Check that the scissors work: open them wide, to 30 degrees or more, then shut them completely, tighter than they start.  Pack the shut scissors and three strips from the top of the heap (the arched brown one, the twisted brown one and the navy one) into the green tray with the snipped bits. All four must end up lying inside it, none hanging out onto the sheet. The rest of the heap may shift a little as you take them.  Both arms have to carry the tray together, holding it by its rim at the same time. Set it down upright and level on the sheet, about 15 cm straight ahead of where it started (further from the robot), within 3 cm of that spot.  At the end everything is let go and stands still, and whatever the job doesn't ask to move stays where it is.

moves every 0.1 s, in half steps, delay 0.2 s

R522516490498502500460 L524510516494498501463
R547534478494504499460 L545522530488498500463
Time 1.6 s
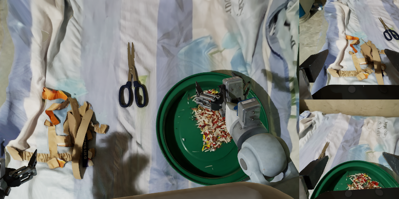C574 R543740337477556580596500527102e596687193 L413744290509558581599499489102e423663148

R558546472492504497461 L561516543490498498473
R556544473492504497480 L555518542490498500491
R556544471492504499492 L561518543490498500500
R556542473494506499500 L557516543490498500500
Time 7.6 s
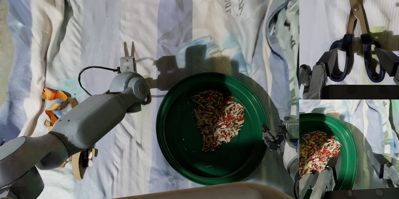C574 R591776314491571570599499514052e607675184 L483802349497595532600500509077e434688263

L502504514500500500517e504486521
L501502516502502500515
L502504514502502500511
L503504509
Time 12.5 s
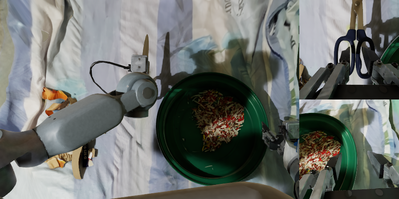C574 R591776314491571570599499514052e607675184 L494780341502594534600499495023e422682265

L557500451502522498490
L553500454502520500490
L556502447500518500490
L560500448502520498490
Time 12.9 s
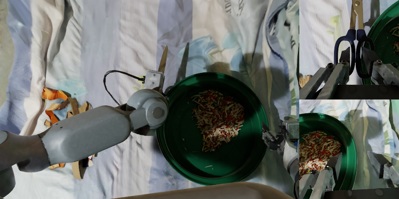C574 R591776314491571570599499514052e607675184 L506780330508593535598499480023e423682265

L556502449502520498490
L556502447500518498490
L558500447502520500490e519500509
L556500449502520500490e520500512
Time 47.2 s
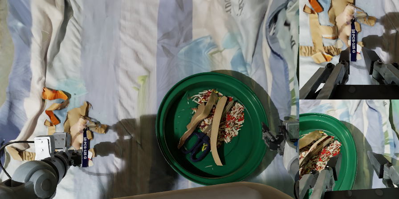C574 R591776314491571570599499514052e607675184 L446786293512592536599485504024e380662219

L500566522
L498552520
L497538518e524528504
L498524514e516520499
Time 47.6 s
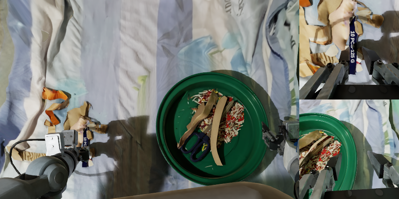C574 R591776314491571570599499514052e607675184 L448798297512592536599485506024e385670222

L501516504
L498508502500500502476
L500504502500500500476
L500502502500500500486
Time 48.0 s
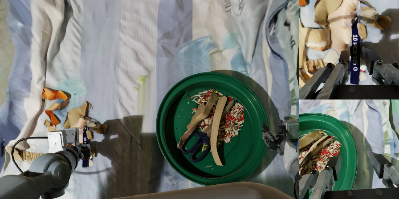C574 R591776314491571570599499514052e607675184 L447801299511592536599485506020e388673223

L500502500500500502486
L500502500500500502486
L502470500
L502440500
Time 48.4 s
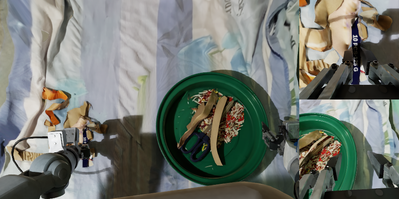C574 R591776314491571570599499514052e607675184 L447801299511592536599486506015e388673223

L515420507
L529416509
L537432509
L529448509
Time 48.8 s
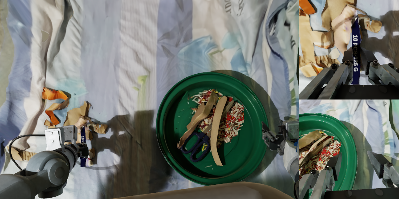C574 R591776314491571570599499514052e607675184 L449788298510593536599487507015e384669222

L515472505e499502492
L503488505e502502490
hold
hold
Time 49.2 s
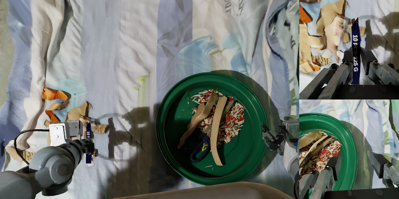C574 R591776314491571570599499514052e607675184 L453782300511593536599486506015e384668221

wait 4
L528500511500506498490
L557500520500512498490
L566498526500514498490
L563500525500514500490
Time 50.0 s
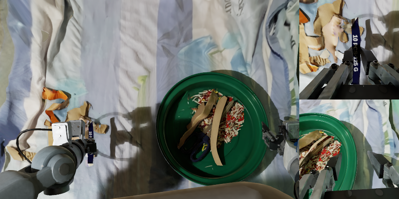C574 R591776314491571570599499514052e607675184 L459782301513592536599485502015e386671223

L560502527500514500490
L562500527500512500490
L558500527502512500490e536530529
L562502527502514500490
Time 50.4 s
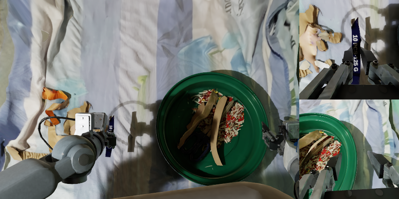C574 R591776314491571570599499514052e607675184 L472782306517593534598485492015e393677230

L561502525500514500490
L560500527500514500490
L562502527500514500490
L561502525500512498490
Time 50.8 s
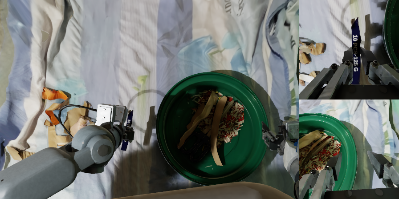C574 R591776314491571570599499514052e607675184 L486781311521592532597484482015e400682237

L560500527500512498490e533502557
L560502527500514500490e533496565
L560500529500514500490
L561502525500514500490
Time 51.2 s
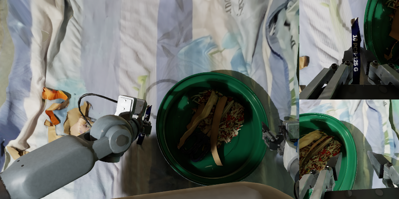C574 R591776314491571570599499514052e607675184 L498782315525592530595483474015e407684244

L561504525500514500490
L561502525500514500490e541488564
L558504527500512500490e541480568
L557506532502514502490
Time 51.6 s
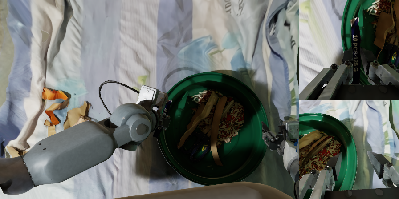C574 R591776314491571570599499514052e607675184 L512781319529592527591482464015e416685255

L556510526500514500490
L543530522500510500490
L525548519500506502490e544488540
L508540510e528482535
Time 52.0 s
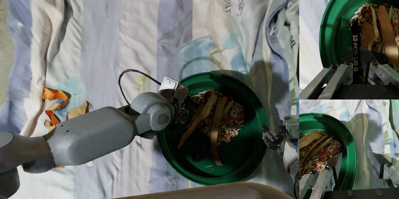C574 R591776314491571570599499514052e607675184 L525783324532592524587481455015e425683265

L494532511
L493534507
L496536501
L494532499
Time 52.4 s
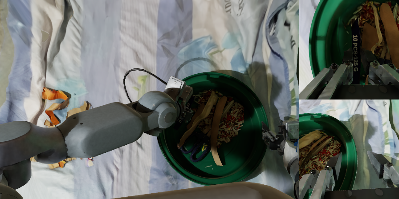C574 R591776314491571570599499514052e607675184 L528791326532592524586482453015e431681270

L496524501e510494512
L496520501e510492514
L495516503
L495516503
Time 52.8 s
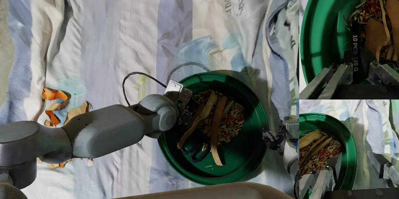C574 R591776314491571570599499514052e607675184 L528795325532592523586482453015e433682271

L497516504
L498514500
L496510499500500500516
L498504500500500500516
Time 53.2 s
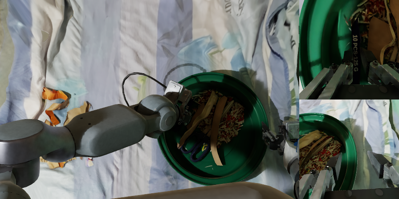C574 R591776314491571570599499514052e607675184 L528798326532592523587482453015e435682271

L498502500500500500513
hold
hold
hold
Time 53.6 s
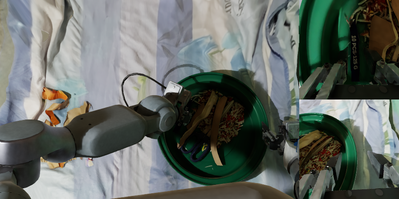C574 R591776314491571570599499514052e607675184 L528799326532592523586482453030e434682271

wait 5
L487466492
L477432482
L473414479
L479412472
L483440471510488500523
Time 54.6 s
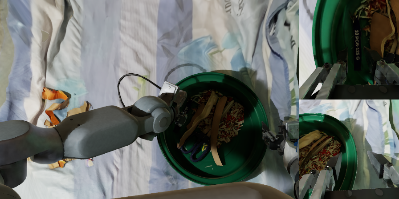C574 R591776314491571570599499514052e607675184 L523792323530592523587483454030e428680270

L488466478520474503523
L497486461518472501515
L488492463518470501500
L479496468520468503500
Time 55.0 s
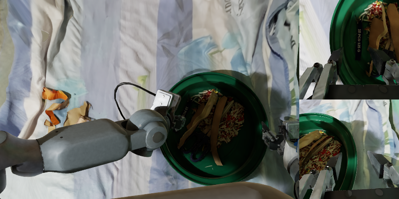C574 R591776314491571570599499514052e607675184 L518781319525590536592489464050e419681264

L484498465520470503500
L486500463518470503500
L488500465516474503500
L494500477510484502500
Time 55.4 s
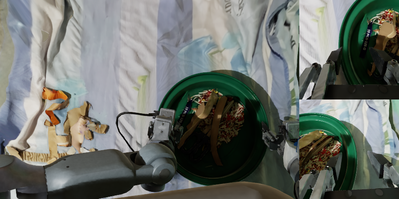C574 R591776314491571570599499514052e607675184 L512780314510582556599496488052e421688254

L491502482508486503500
L488498490509484504500
L493502483508486501500e521522463
L493502484508486501500e519522461
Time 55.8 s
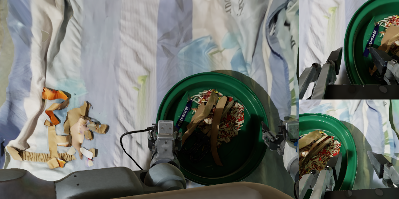C574 R591776314491571570599499514052e607675184 L510780310502578563600498499052e425692249

L492504488506488501500
L495500491506490501500
L489500492508488503500
L494502489506490501500
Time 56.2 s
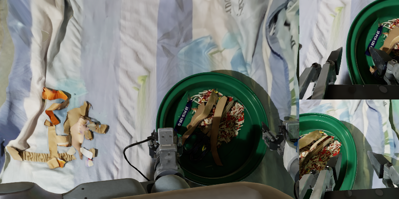C574 R591776314491571570599499514052e607675184 L509780308495574567600499508052e428696243

L497502491e506510475
Le502506480
hold
hold
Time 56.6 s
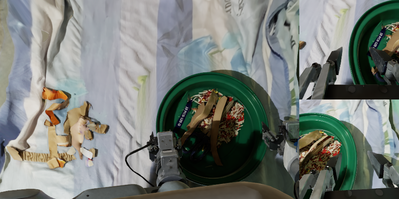C574 R591776314491571570599499514052e607675184 L508780306491572569599499513052e430698240

hold
R496520513 L498522512
R491542529 L496544524
R490550531 L493562527
R492550525 L493568527e531512485
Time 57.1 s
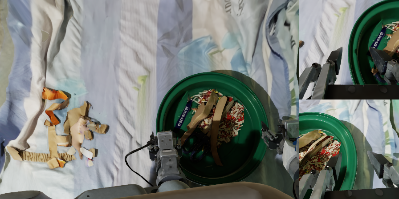C574 R591779317491571570599499514052e606677187 L508784308492572569599499513052e432698239

R496532513 L493544517e522510481
R496536513 L489520502
R497546516
R496544513
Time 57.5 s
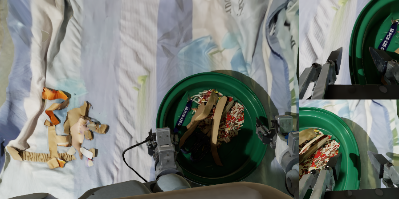C574 R590786320491571570599499514052e604682192 L506793312491572569599499513052e435700238

R499524504498500500460 L504500499500500500460
R498506502498500500460 L504500499500500500460
R498500500500500500460 L502500498500500500460
R506500501500502498473 L500500500500500500472
